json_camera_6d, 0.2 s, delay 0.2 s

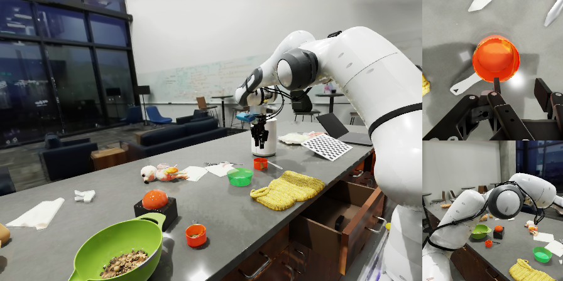R 252 26 1075, 8 96 25, -30 -22 93, 44. Camera 410, -7 -97 -23
{"arm": {"position": [0.252, 0.026, 1.075], "rotation": [-0.950, 0.152, -0.273, -0.302, -0.218, 0.928], "gripper": 0.044}}

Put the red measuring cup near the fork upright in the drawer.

{"arm": {"position": [0.238, 0.037, 1.081], "rotation": [-0.954, 0.136, -0.267, -0.291, -0.206, 0.934], "gripper": 0.043}}
